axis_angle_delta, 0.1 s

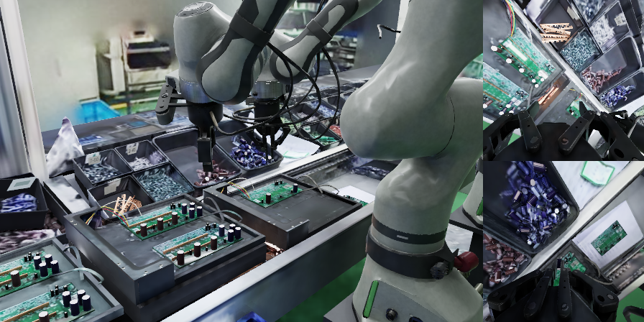R 551 -20 82, -7 -4 -100, -69 -72 7, 12. L 473 269 170, 23 -25 -94, 67 -66 34, 88. Camera -248 848 521, 68 -64 -36, -69 -73 0

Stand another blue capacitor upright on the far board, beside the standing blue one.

right position: -1.7 0.0 -0.1; rotation: 0.66 0.70 0.26 9.7; gripper: 0.0
left position: 0.0 0.0 0.0
